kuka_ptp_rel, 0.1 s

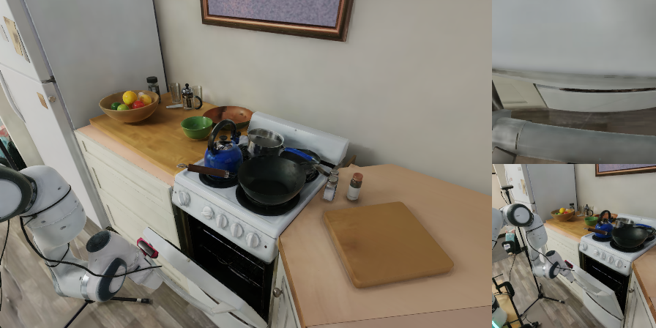R joints 17 43 -14 -135 -17 201 72, 537 50 -222, 36 0 -93, -3 -100 -2, 40. Camera 259 -579 688, 66 50 -56, 60 -80 0

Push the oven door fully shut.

PTP_REL {A1 0.00, A2 0.08, A3 -0.09, A4 1.00, A5 0.16, A6 -0.29, A7 -0.17}
GRIP(40.2)
